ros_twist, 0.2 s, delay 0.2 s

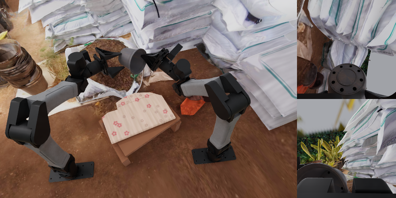R 430 -51 255, 62 71 33, 78 -58 -23, 4. L 411 56 260, 54 -83 -9, 22 3 98, 73. Camera -145 -26 829, 51 -4 -86, -11 -99 -2

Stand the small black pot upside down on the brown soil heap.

right_twist: {linear: {x: 0.001, y: -0.001, z: -0.001}, angular: {x: 0.00, y: 0.00, z: 0.00}}
right_gripper: {position: 0.001}
left_twist: {linear: {x: 0.000, y: -0.001, z: -0.002}, angular: {x: 0.00, y: 0.00, z: 0.00}}
left_gripper: {position: 0.073}
